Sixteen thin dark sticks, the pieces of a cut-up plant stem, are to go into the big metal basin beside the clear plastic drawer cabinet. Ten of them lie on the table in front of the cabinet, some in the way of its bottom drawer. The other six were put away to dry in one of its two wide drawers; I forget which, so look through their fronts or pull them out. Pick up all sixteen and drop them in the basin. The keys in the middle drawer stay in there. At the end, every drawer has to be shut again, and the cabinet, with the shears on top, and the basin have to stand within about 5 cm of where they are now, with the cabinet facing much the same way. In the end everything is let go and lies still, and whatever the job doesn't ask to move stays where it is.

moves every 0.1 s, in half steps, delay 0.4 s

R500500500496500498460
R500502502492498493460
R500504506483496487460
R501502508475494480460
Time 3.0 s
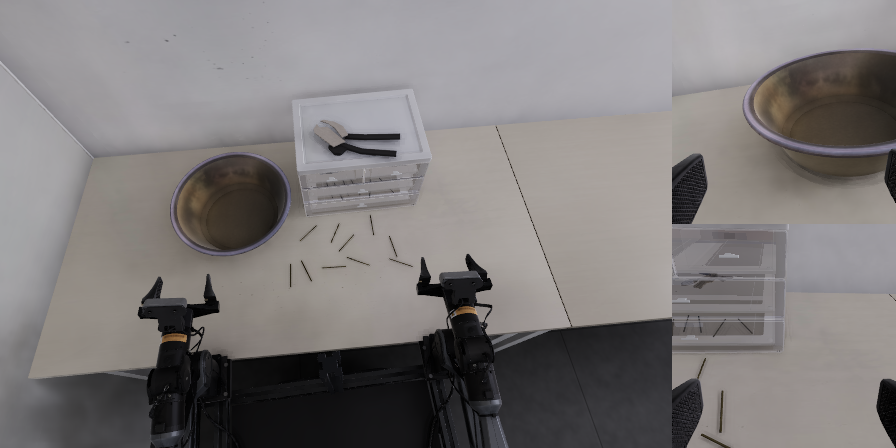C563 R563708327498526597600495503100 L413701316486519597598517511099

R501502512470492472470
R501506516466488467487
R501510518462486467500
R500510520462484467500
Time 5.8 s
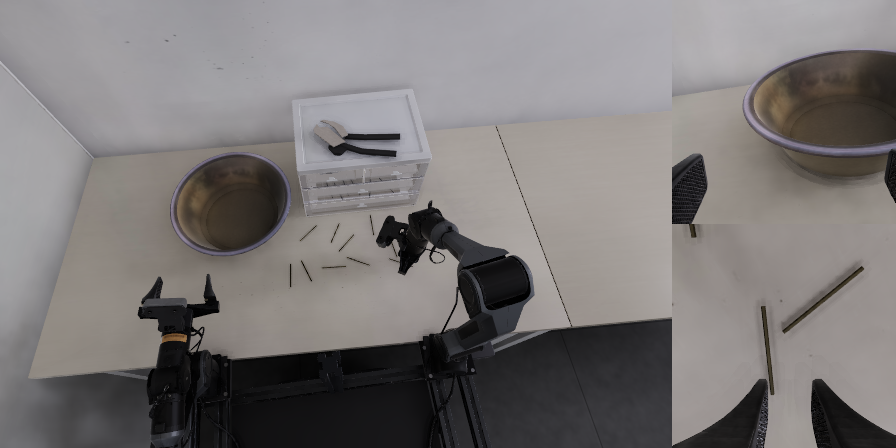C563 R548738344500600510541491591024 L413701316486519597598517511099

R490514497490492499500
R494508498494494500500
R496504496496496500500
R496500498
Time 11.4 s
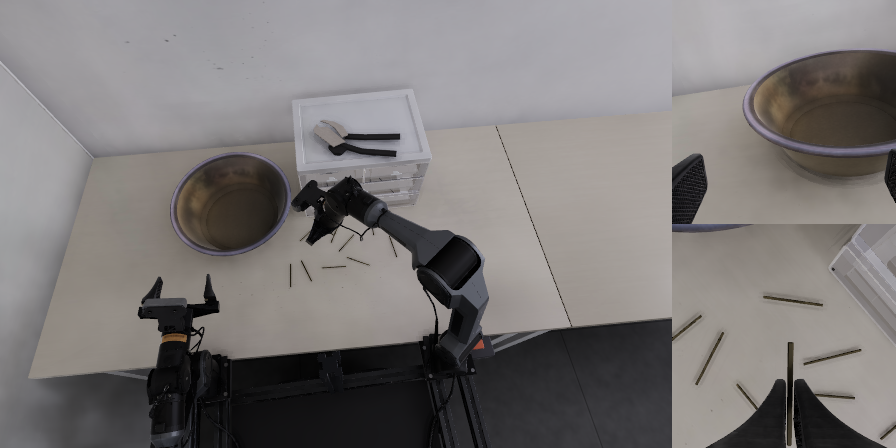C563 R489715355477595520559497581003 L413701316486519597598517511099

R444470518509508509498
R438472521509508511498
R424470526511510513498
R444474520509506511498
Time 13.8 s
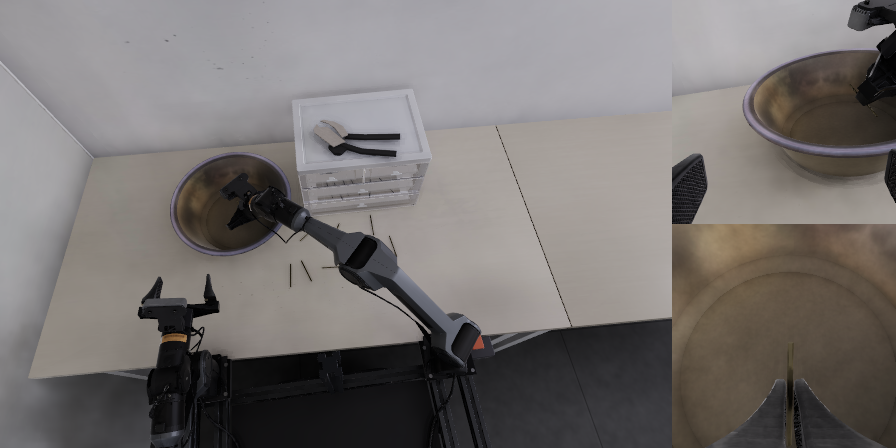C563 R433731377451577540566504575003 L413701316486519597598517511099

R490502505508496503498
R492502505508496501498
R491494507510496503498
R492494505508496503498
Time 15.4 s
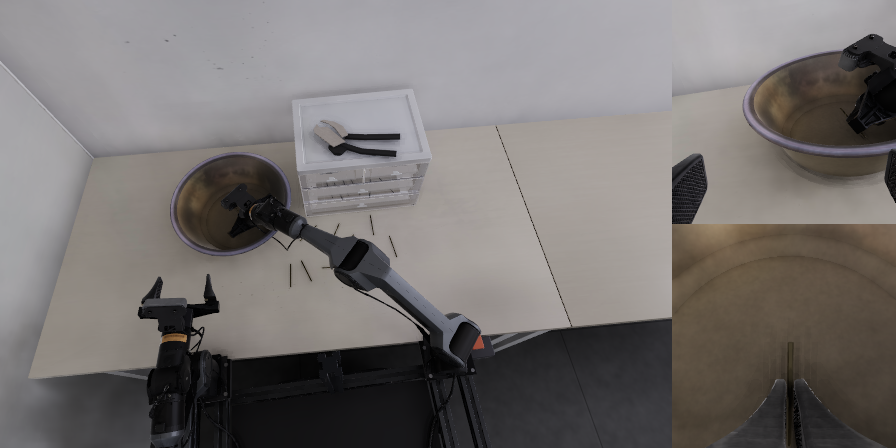C563 R429742378449575541563500578004 L413701316486519597598517511099

R500494500
hold
hold
hold
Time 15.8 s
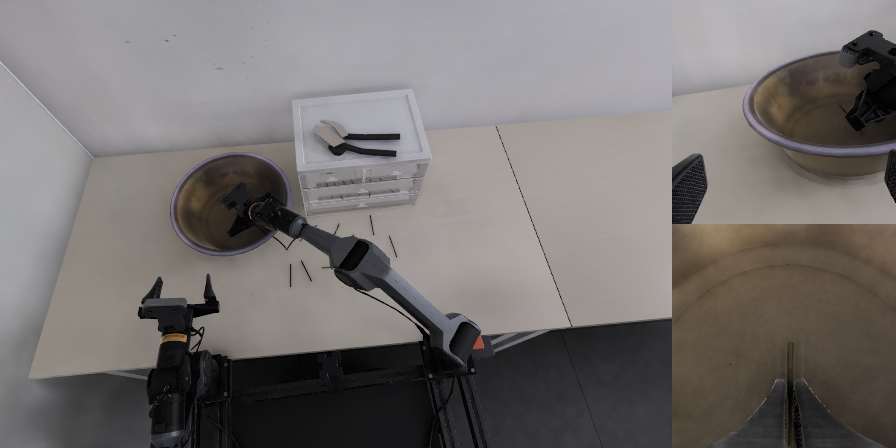C563 R429740379448574542562499578004 L413701316486519597598517511099

R500504500
R500504500
R500504500
R500504500
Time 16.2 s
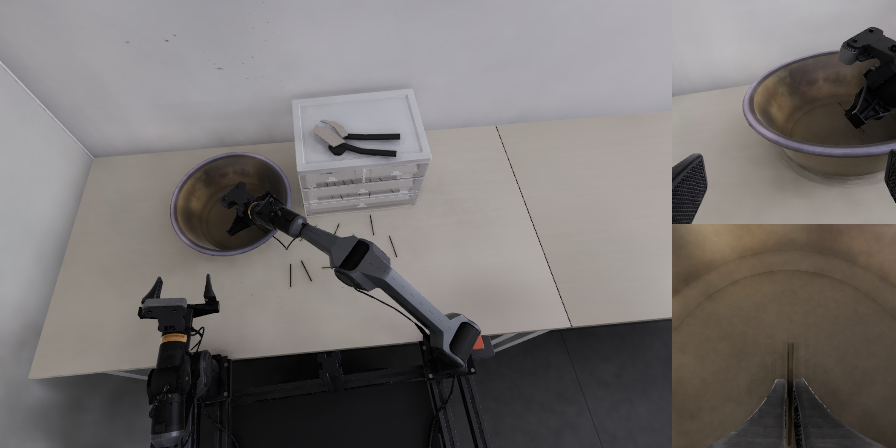C563 R429739379447574542562499578004 L413701316486519597598517511099

hold
R500504500
R502506498
R502506498
R502506498
R502506498498500498522
R502504498498500498522
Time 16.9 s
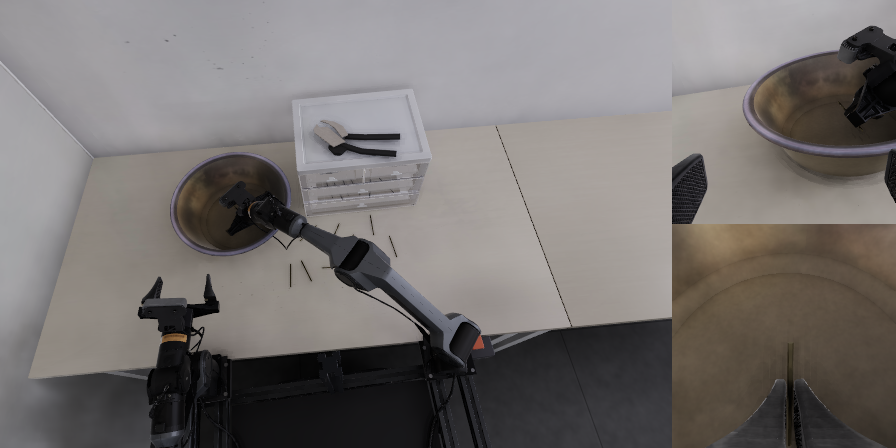C563 R428739379447573543562499578004 L413701316486519597598517511099

R508492497498502496514
R515480493498504494500
R533448487499510486500
R552418478498514480500
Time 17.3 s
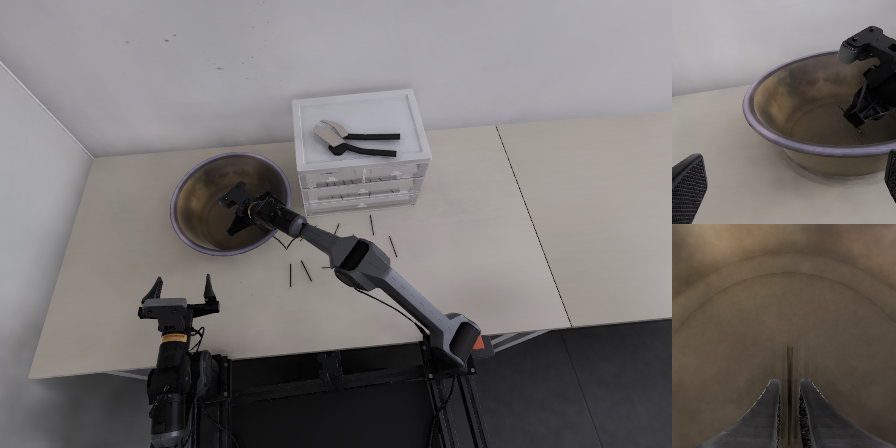C563 R429739379447574542562499578016 L413701316486519597598517511099

R575400470496518474500
R593394467494522471500
R597418469492522473500
R592442473492522477500
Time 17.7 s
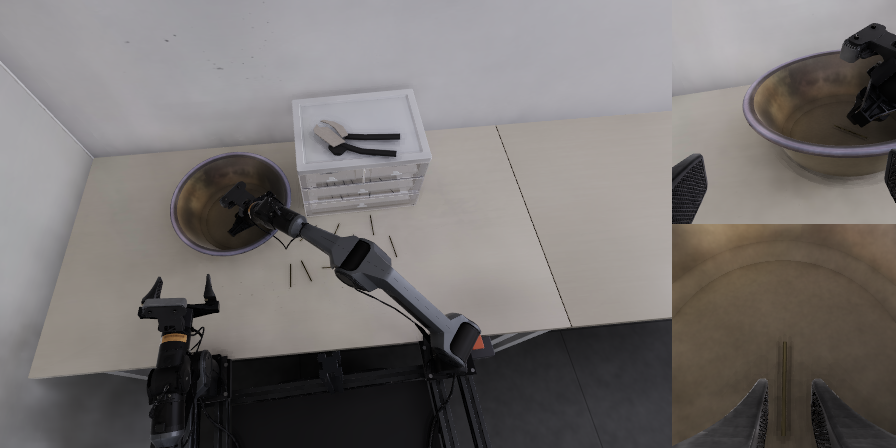C563 R432736378453577543563496577023 L413701316486519597598517511099

R588458475492520479500
R566474481493516485500
R568482483493514487500
R576488482491516489500
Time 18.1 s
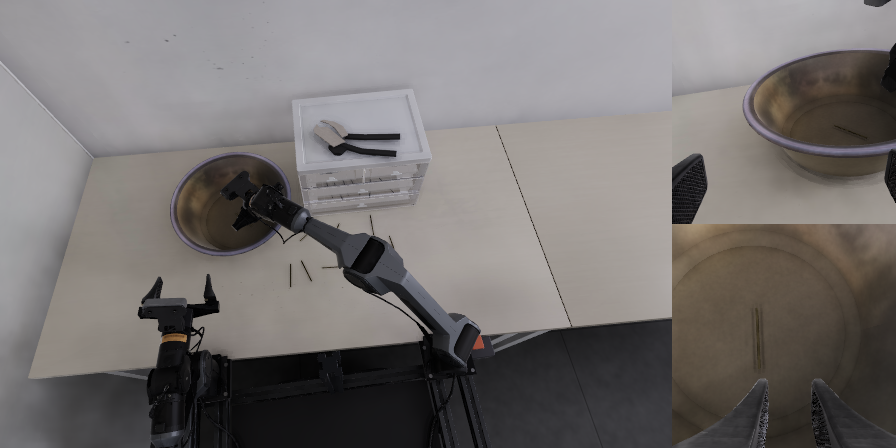C563 R445719373469584545569488571023 L413701316486519597598517511099

R590490481489518489500
R571490487493516491500
R575498494490518493500
R581508492488518495500
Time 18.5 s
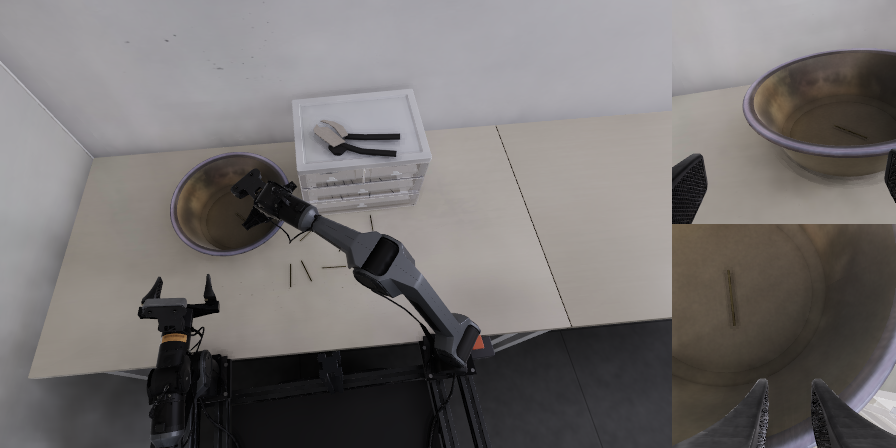C563 R455715369480588543573484567023 L413701316486519597598517511099

R593516489486520495500
R571510493490516497500
R565514495490516501500
R567518491488516503500
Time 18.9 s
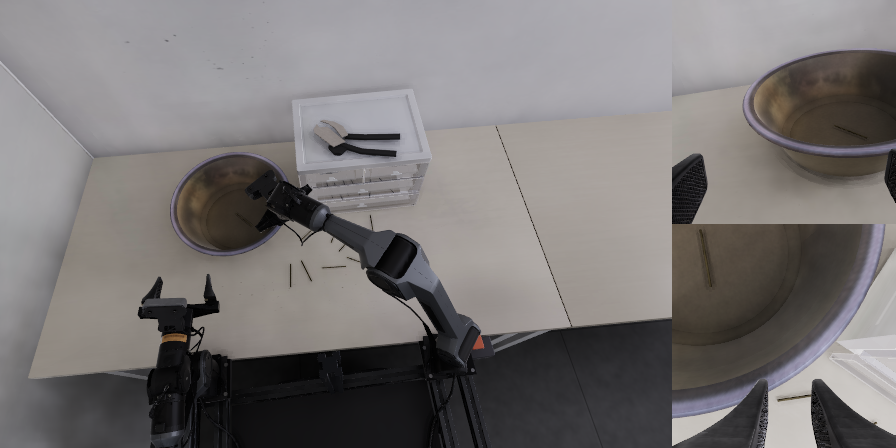C563 R467714365487591540576483562023 L413701316486519597598517511099

R577526490486518503500
R559520493490516503500
R559522493490514503500
R565526491488516503500
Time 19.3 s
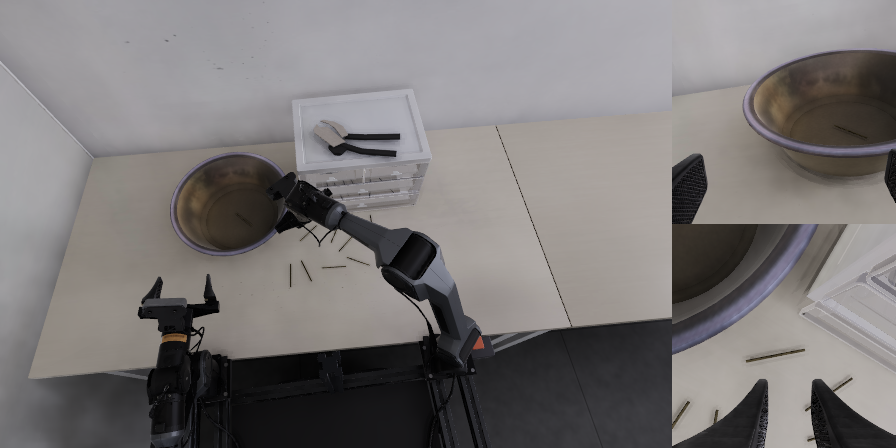C563 R479717363494593535580483558023 L413701316486519597598517511099

R575530490486518503500
R559522495488514503500
R559524493490512503500
R563526491488512503500
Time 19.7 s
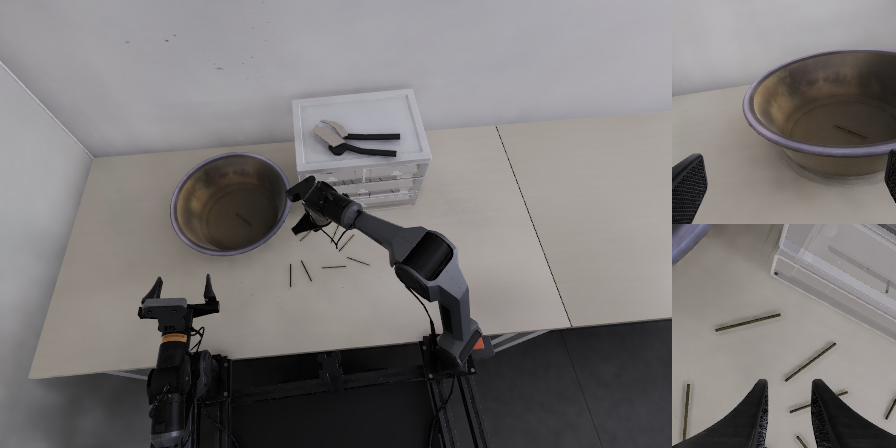C563 R490721361497596529584486553023 L413701316486519597598517511099

R575532488486516503500
R559524493490512501500
R557524490490512501500
R563526491490514503500
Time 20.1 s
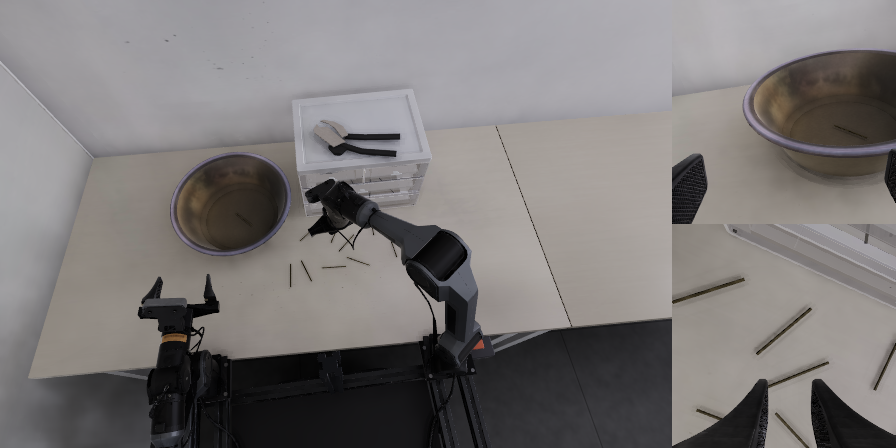C563 R501725360500597522587489547023 L413701316486519597598517511099

R575532488488516503500
R557526490490514503500
R557526490490514501500
R561530491490514501500
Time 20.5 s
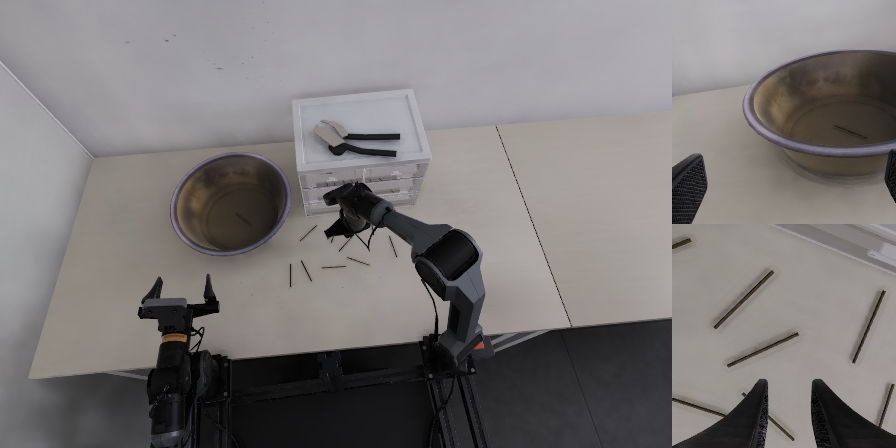C563 R512730358502599516590491543023 L413701316486519597598517511099

R567532489488514501500
R557528490490514501500
R547524492492512501500
R539522491494510502500
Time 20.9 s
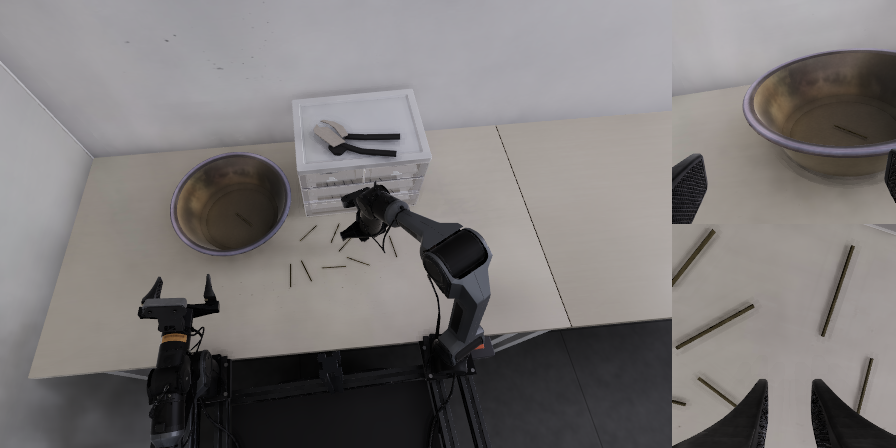C563 R523735356503600509593494537023 L413701316486519597598517511099

R533522493494510502500
R529520492494508502500
R523518494494508502500
R521518494494506502500
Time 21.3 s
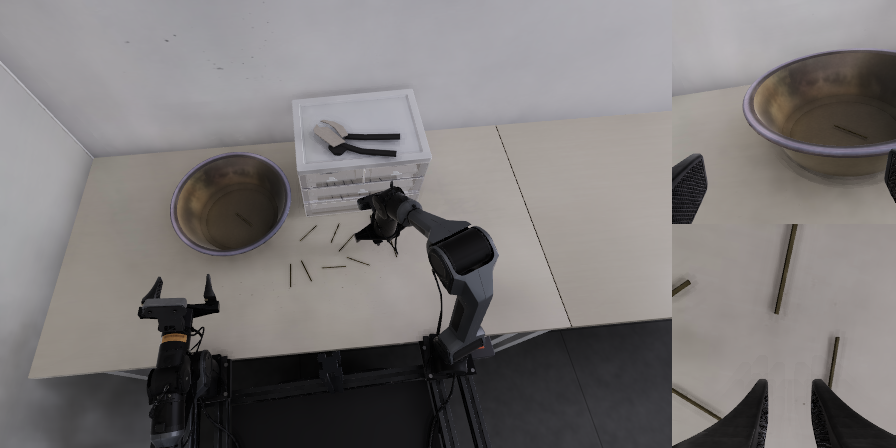C563 R532739355504600504595495531023 L413701316486519597598517511099

R519516493494506502500
R519516493494506502500
R519516491494508502500
R515516493496508502500
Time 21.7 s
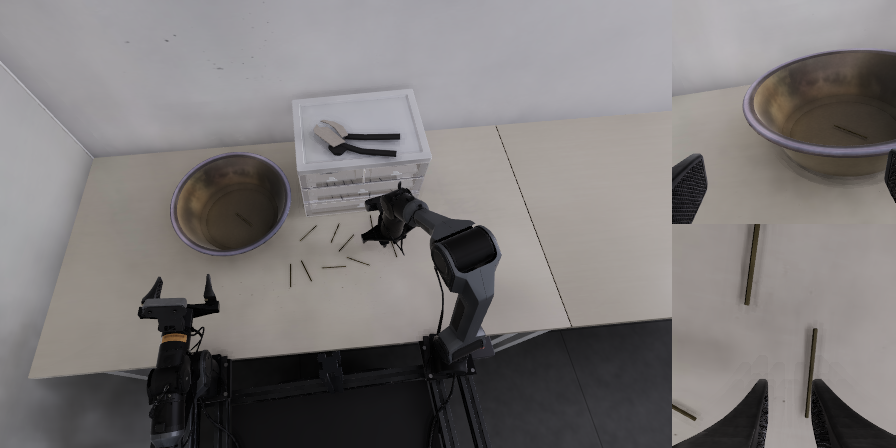C563 R536741354504600502596495529023 L413701316486519597598517511099

R511512493496506502500
R504510494
R504508494
R502508494
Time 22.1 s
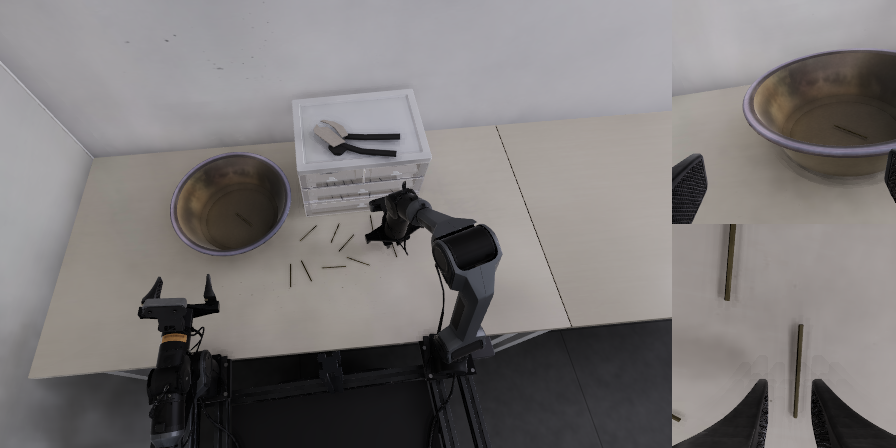C563 R539743354504600500596496528023 L413701316486519597598517511099

R502508494
R502506496
R502502498
hold
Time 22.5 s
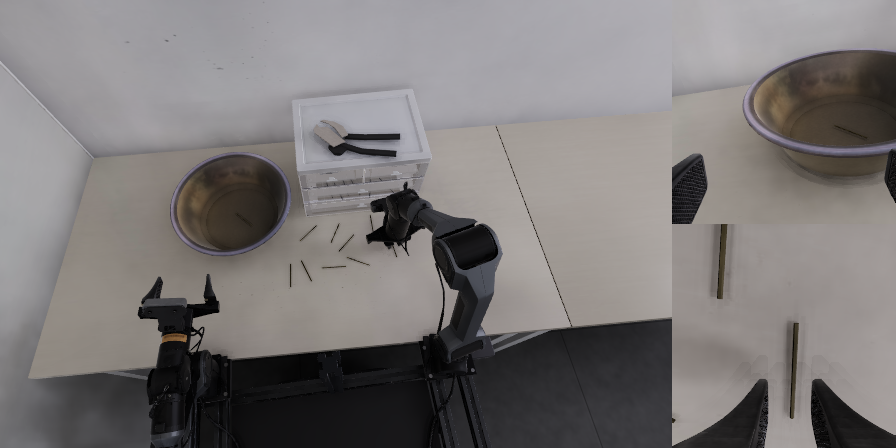C563 R539743354504600500596496527023 L413701316486519597598517511099

hold
hold
hold
R502512506
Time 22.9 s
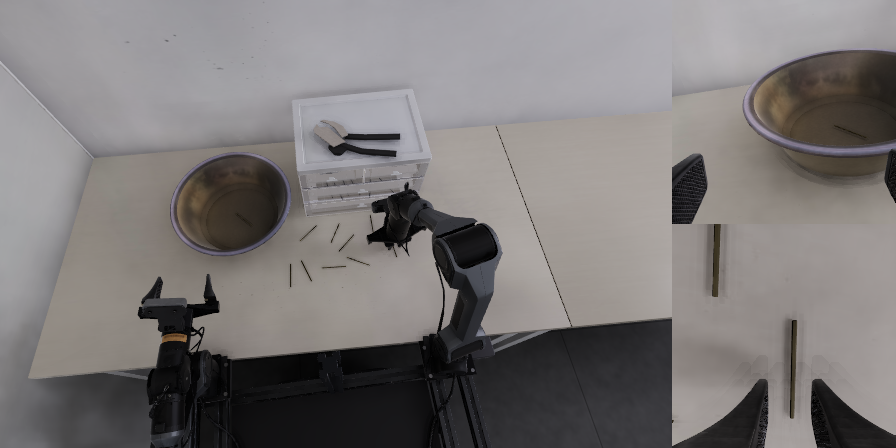C563 R540744353503600498597497525023 L413701316486519597598517511099

R501524510
R501524510
R499518508
R500510506
R500508504
R500508502
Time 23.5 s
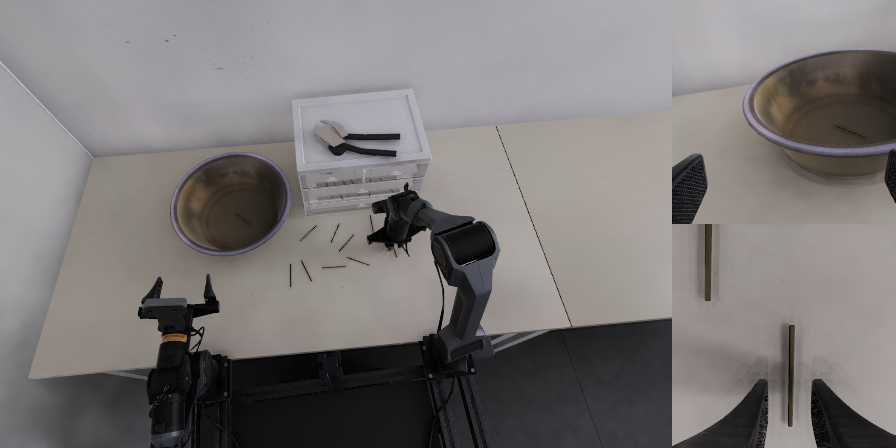C563 R540746354504600498597497525023 L413701316486519597598517511099

R500510502
R500510502502500500477
R500510502502500500477
R502510500500500498490
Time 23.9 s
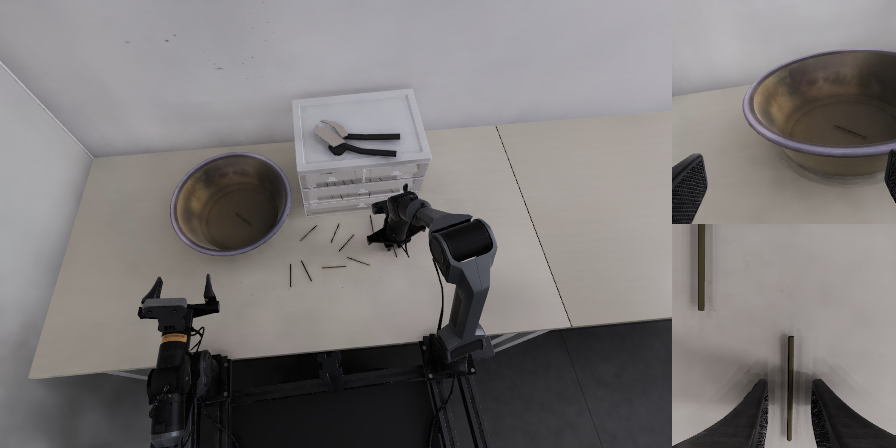C563 R540748354503600498597497525023 L413701316486519597598517511099

R504510498
R504510498
R504510498
R504496498
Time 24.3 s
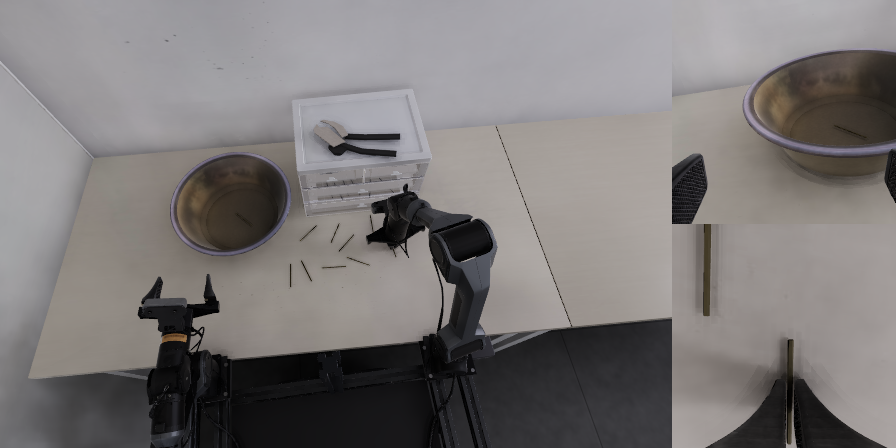C563 R539748355502600499597498525004 L413701316486519597598517511099

R504484498
R482462501502498500498
R462440503506498504498
R427416510511496509498
R398404516515494513498
R382404515517494517498
R379406513517496519498
R379406511517496519498
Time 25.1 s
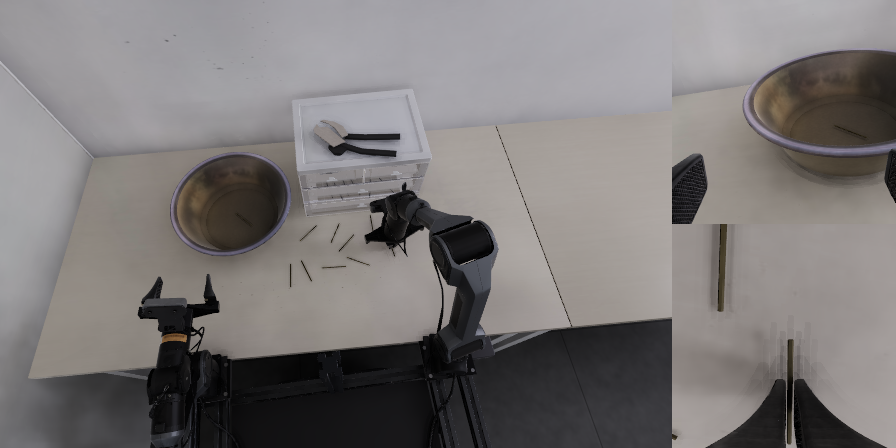C563 R537744355502600500597498525004 L413701316486519597598517511099

R377406510517496519498
R389416509515496517498
R403426507513496515498
R413436505511496513498
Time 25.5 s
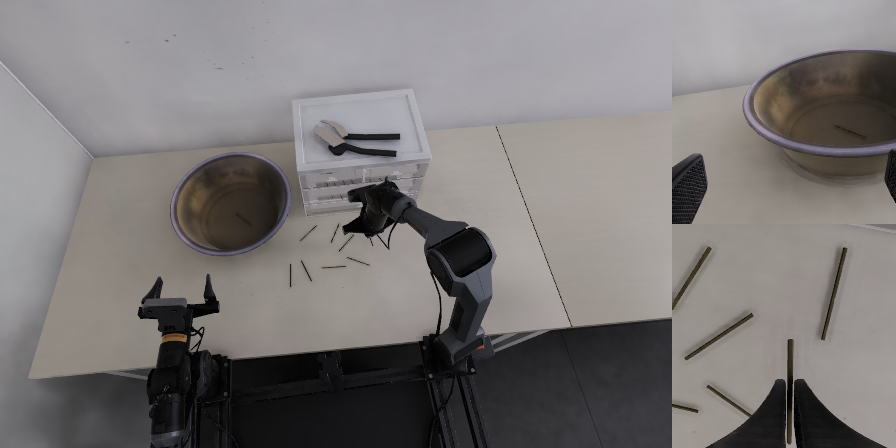C563 R519733358494599509595503530004 L413701316486519597598517511099

R442456501505498508498
R442458501505498508498
R434454503507498509498
R421446504511496511498
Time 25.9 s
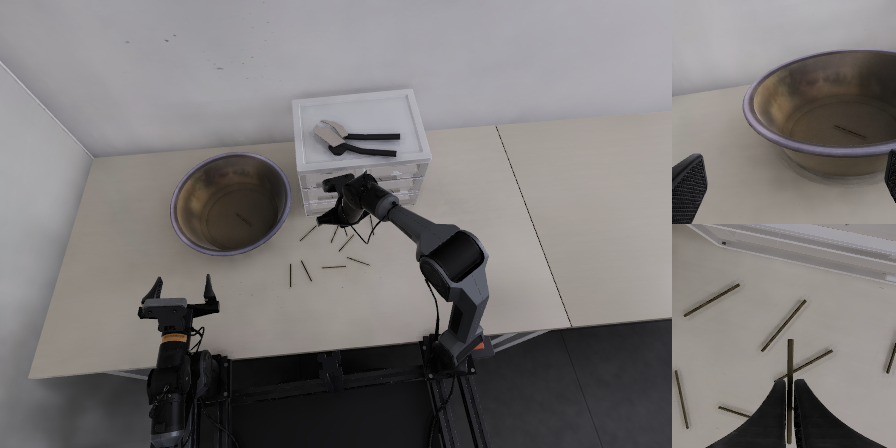C563 R502722361485597517594508533004 L413701316486519597598517511099

R442456501510496507498
R442458503510496507498
R435458507511496507498
R423454510513494509498
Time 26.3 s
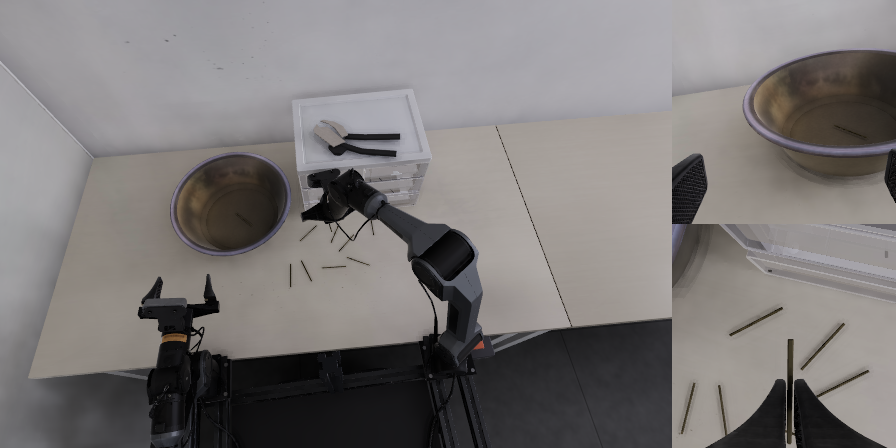C563 R492717362480596521593512534004 L413701316486519597598517511099

R442460503510494507498
R442466503511494507498
R433468507513492509498
R419466514515492511498
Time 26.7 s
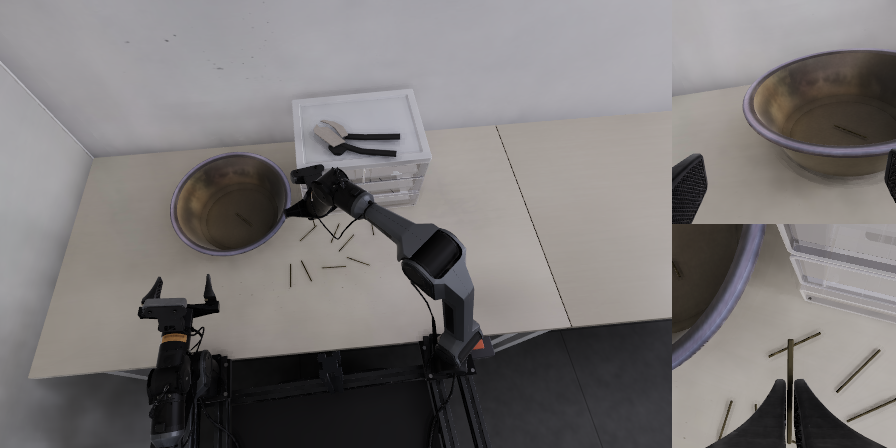C563 R481713363476594525592514537004 L413701316486519597598517511099

R437466509513494509498
R435472513515492511498
R427476516517490511498
R412480521521486514498
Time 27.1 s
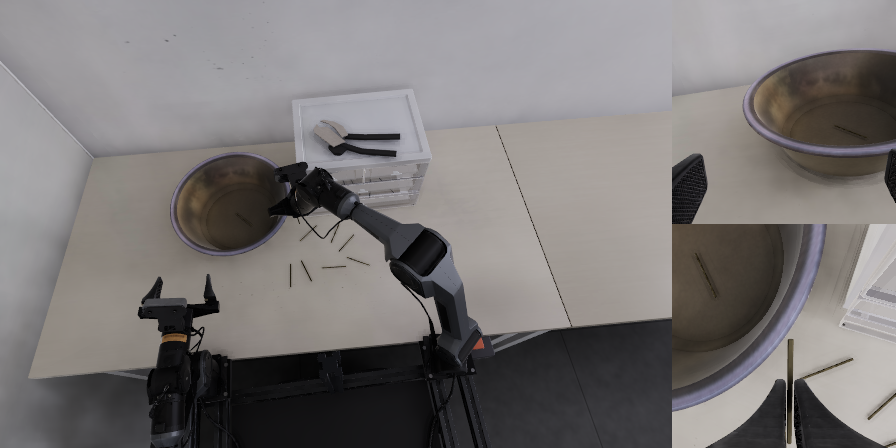C563 R471711365471591529590515541004 L413701316486519597598517511099

R433478513517490509498
R435484515517488509498
R430490521519484510498
R418496526523480512498
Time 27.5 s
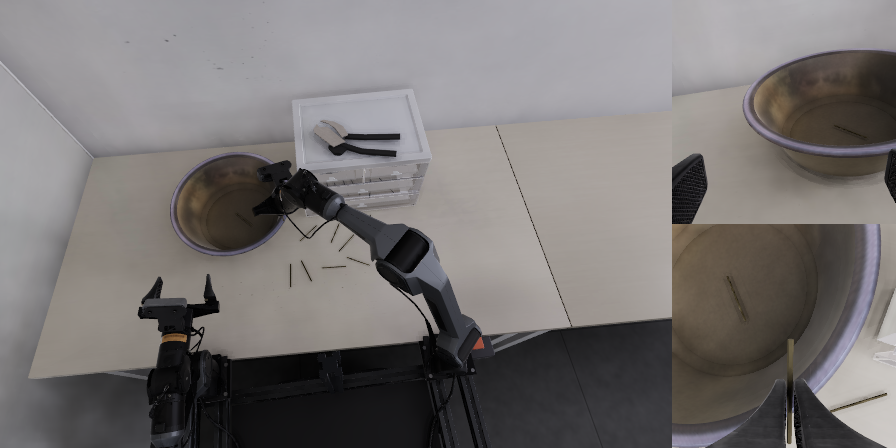C563 R460712367466588532587517546004 L413701316486519597598517511099

R439490515519484510498
R441498513519484508498
R436504517521482508498
R426512522525480508498
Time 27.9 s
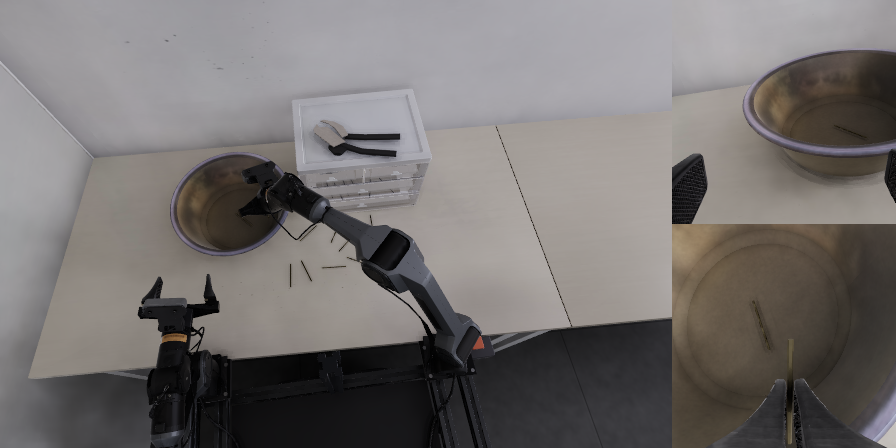C563 R449715371461585536584516552004 L413701316486519597598517511099

R447502514520484506498
R453510510520482504498
R455514513520480504498
R451518514522480504498
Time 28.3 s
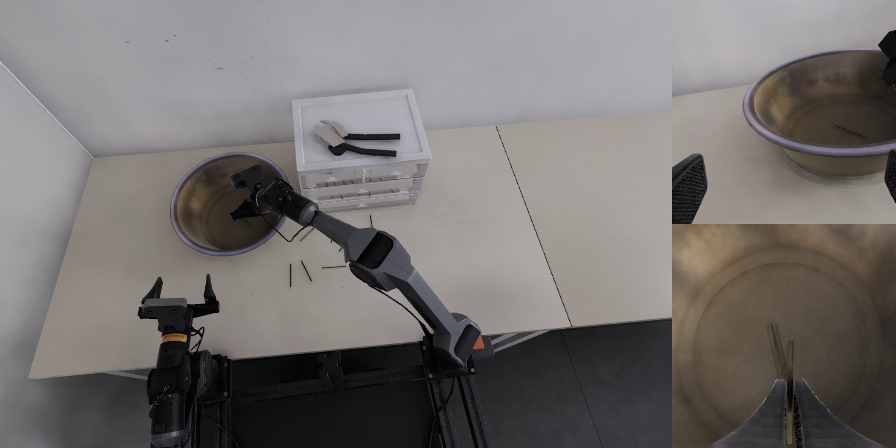C563 R440721374455580539579514560004 L413701316486519597598517511099

R457514509518482503498
R468508502514486503498
R474498500512486503498
R476492500512488503498
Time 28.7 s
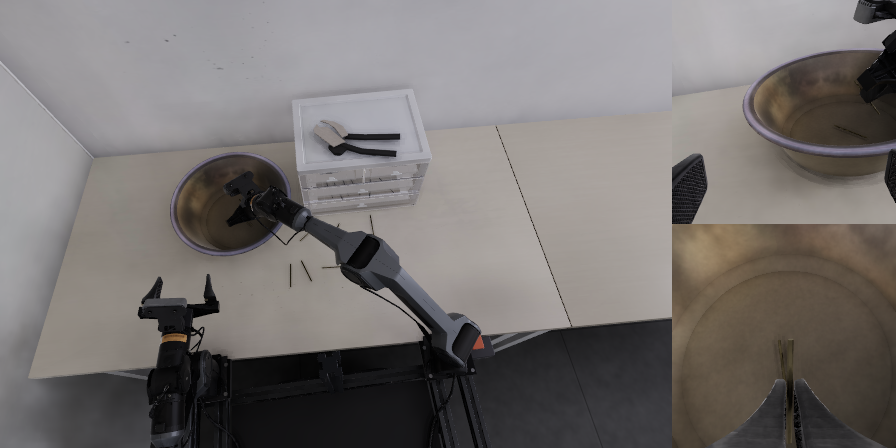C563 R434730377452578541573509568004 L413701316486519597598517511099

R478490498510490503498
R480486496508492505498
R480482496508492505498
R480480496508492505498
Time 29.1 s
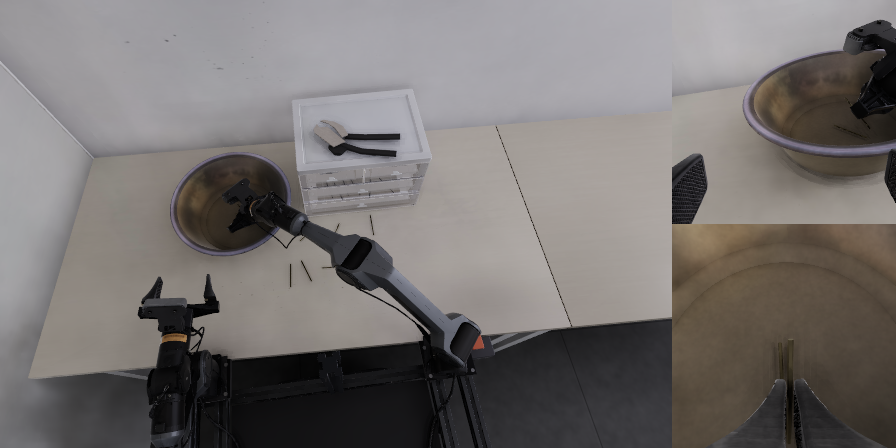C563 R431738379451577542568503574004 L413701316486519597598517511099

R482482497508492505498
R482482497506494504498
R482478497506494506498
R484478495504496504498
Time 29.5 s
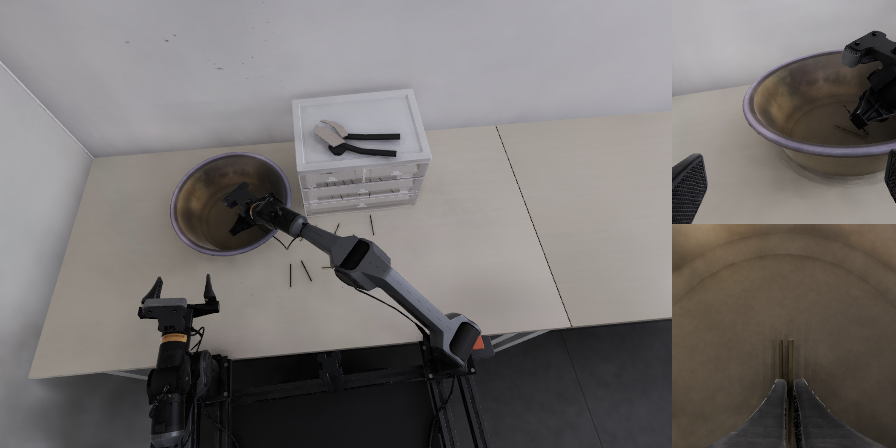C563 R431742379451576542565500576004 L413701316486519597598517511099

R486478495504496504498
R489478493
R489480493
R489480493
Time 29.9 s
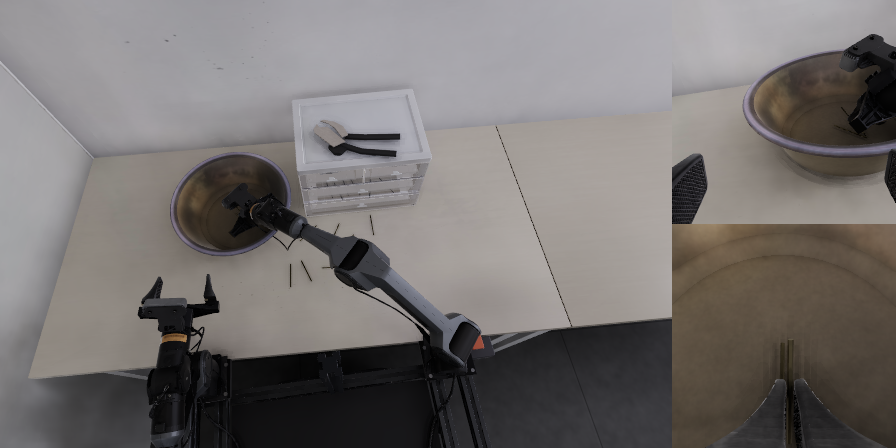C563 R430742379449575542563499578004 L413701316486519597598517511099

R490480493
R492480495
R494482500
R496484502
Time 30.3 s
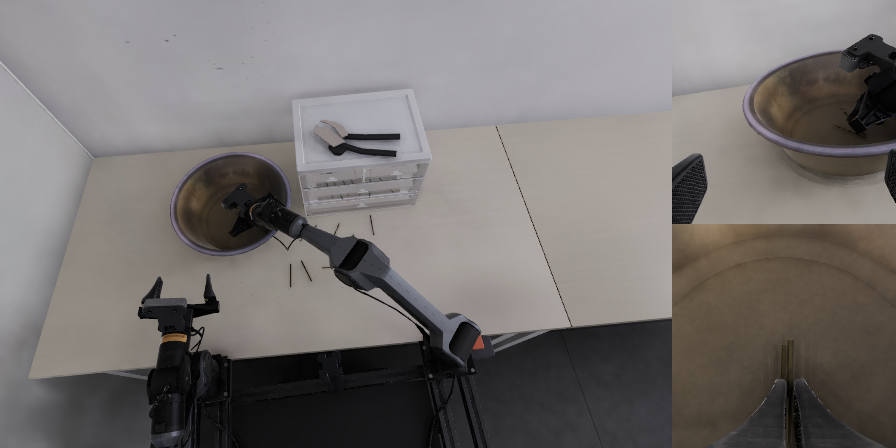C563 R430742379449575542562499578004 L413701316486519597598517511099

R498486502
R498488502
R500492502
hold
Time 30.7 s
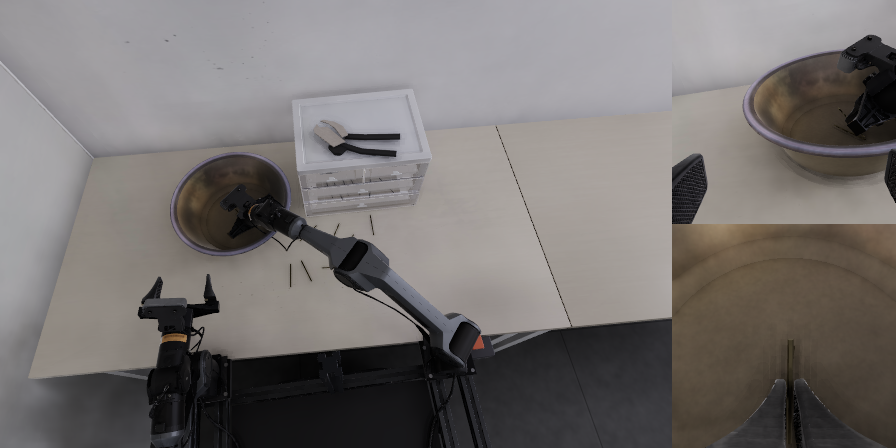C563 R429742378448575542562499579004 L413701316486519597598517511099

hold
hold
hold
R500500500500500500522
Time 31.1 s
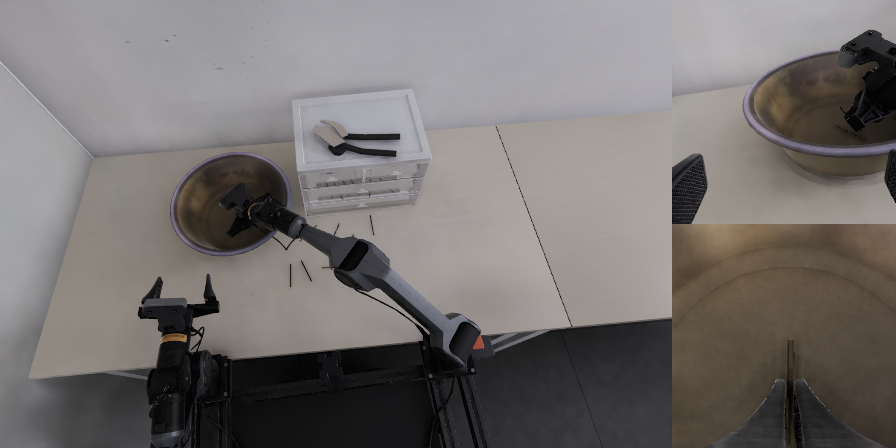C563 R428740379448574542562499579004 L413701316486519597598517511099

R500500500500500500522
R506490498498502496514 L500500502498500496470
R514482495499504492500 L500500502494498494470
R533462489499508484500 L500498506489496485484
R549448484500510478500 L499496510484494477500
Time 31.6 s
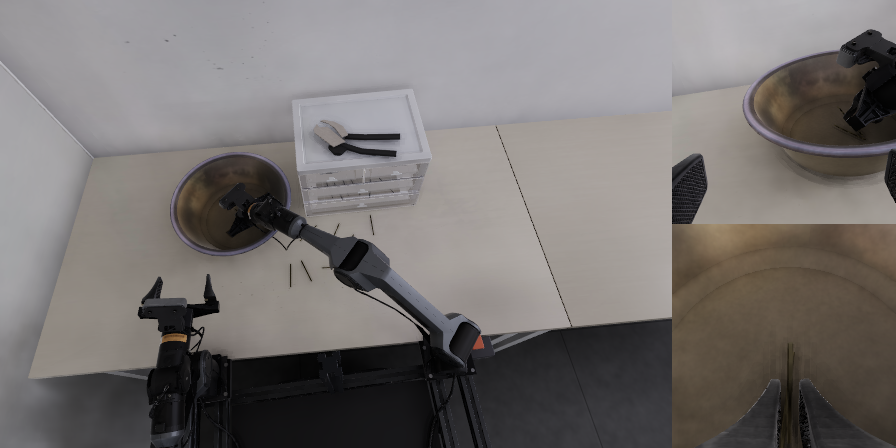C563 R428740379448574542562499579016 L413701316486519597598517511099

R547458484498510478500 L499496510486494477500
R556462482498512478527 L499496512484492475500
R566466481496514476527 L499498512482492475500
R574462480496516476514 L499500514480490472500
